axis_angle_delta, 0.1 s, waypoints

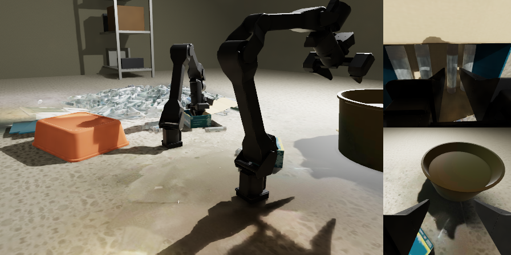R 351 -222 289, 76 1 -65, 2 -100 0, 86. L 248 433 20, -4 -19 -98, -20 -96 20, 27. Camera -483 -732 389, 49 82 -28, 86 -51 0

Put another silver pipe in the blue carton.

right position: 0.0 0.0 0.0
left position: 0.0 0.0 0.0; rotation: 0.93 -0.03 -0.36 0.5; gripper: 2.8
